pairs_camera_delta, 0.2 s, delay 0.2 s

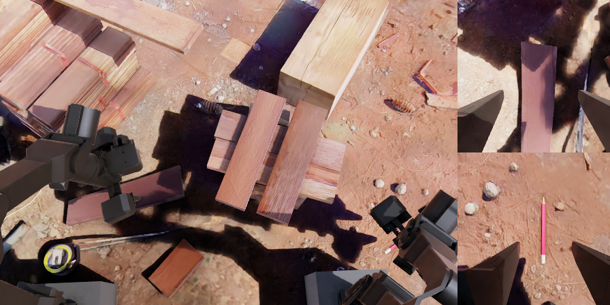R 381 182 892, 32 11 94, 56 77 -29, 56. L -207 57 891, 38 20 90, 31 89 -33, 84. Camera 975, 1 -34 -94

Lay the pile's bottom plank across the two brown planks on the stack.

R: position x=+1 y=-2 z=+0 rotation rx=-0.1 ry=-0.1 rz=-0.3 grip=+1 | L: position x=-30 y=+13 z=+19 rotation rx=+0.0 ry=+1.0 rz=+2.7 grip=+1
